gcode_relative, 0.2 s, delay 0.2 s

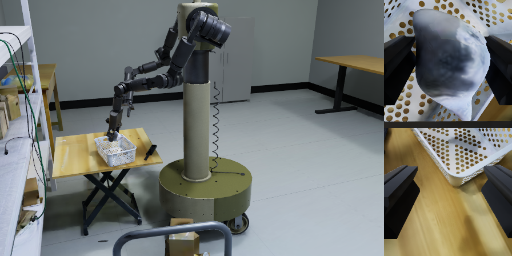R 497 -187 192, 12 70 -71, 98 -18 -1, 51. L 547 11 128, 18 -40 -90, -45 -85 28, 50. Base. Camera 353 1885 848, -13 -93 -34, -99 14 0

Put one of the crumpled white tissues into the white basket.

T1 G91 G1 X-0.6 Y1.8 Z1.8 A0.1 B0.0 C0.2 S50.5
T2 G91 G1 X2.4 Y-2.2 Z-24.0 A-0.3 B-0.6 C0.0 S35.4
